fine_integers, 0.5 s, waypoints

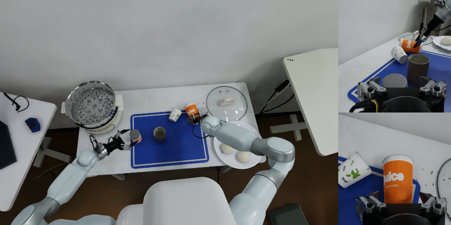R 609 -218 58, 57 12 -82, 29 -96 6, 89. L 484 176 135, 50 -77 -39, -84 -55 0, 89. Camera 66 -16 1313, 42 -2 -91, -9 -100 -1
60927,-21807,5763,-29276,-4566,-9444,8947,48359,17606,13482,19848,-10743,13102,8929

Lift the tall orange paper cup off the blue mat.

61865,-21464,2973,-29263,-4567,-9447,8980,47471,6278,17718,18959,-8334,9817,8978
